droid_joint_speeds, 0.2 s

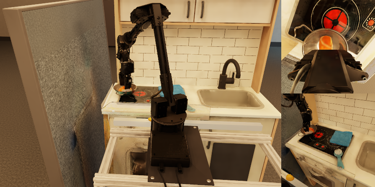R joints 26 26 4 0 60 87, 327 160 50, -1 -2 -100, -88 -48 2, 40. Camera -596 49 414, 92 5 -40, 5 -100 1

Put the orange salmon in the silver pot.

[0.00, -0.39, 0.10, 0.00, 0.33, 0.00, 0.00]
